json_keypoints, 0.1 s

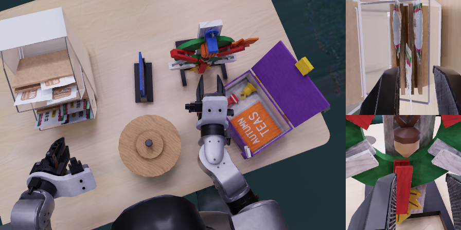R 297 -184 129, 93 -34 -15, -34 -94 1, 28. L 261 143 154, 69 -38 -61, -63 11 -77, 20. Camera 93 -26 968, 19 -7 -98, -34 -94 0
{"right": {"points": [185.6, -144.1, 147.0, 305.3, -161.8, 129.0, 289.0, -207.1, 129.6]}, "left": {"points": [178.0, 189.4, 227.2, 248.3, 145.5, 138.2, 273.3, 141.3, 168.9]}}

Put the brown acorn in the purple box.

{"right": {"points": [186.0, -139.6, 150.7, 306.1, -156.0, 134.4, 290.6, -200.9, 134.4]}, "left": {"points": [178.7, 193.9, 225.1, 248.7, 153.0, 134.5, 274.2, 149.9, 164.1]}}
